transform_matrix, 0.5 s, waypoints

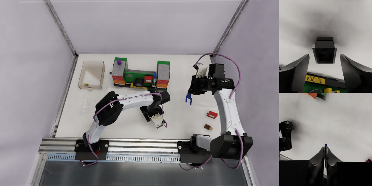R 274 -264 214, 52 37 -77, 32 -92 -22, 3. L 223 -32 41, 0 1 -100, -51 86 0, 63. Camera -173 12 956, 50 1 -87, 2 -100 -1
right matrix: 0.792 0.317 0.522 0.274 0.128 -0.922 0.367 -0.264 0.598 -0.224 -0.770 0.214; gripper: 0.003
left matrix: -0.862 -0.507 0.005 0.223 -0.507 0.862 0.005 -0.032 -0.007 0.002 -1.000 0.041; gripper: 0.063

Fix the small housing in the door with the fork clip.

right gripper: 0.000
left matrix: -0.862 -0.507 0.006 0.223 -0.507 0.862 0.003 -0.032 -0.006 -0.001 -1.000 0.040; gripper: 0.022
